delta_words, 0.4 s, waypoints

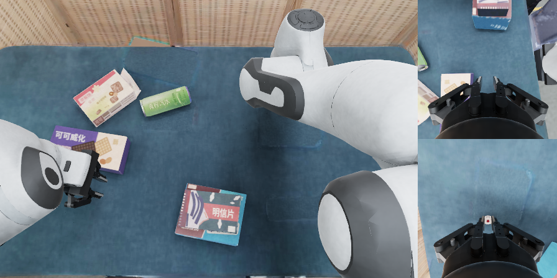R 184 797 418, 1 100 0, 11 0 -99, 16. L -279 756 156, 25 97 -4, -16 0 -99, 30. Camera 861, 0 94 35, 100 0 0

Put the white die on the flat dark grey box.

R left 75 up 52 near 130 tipaway 0 close 16 L right 0 tipaway 0 open 1
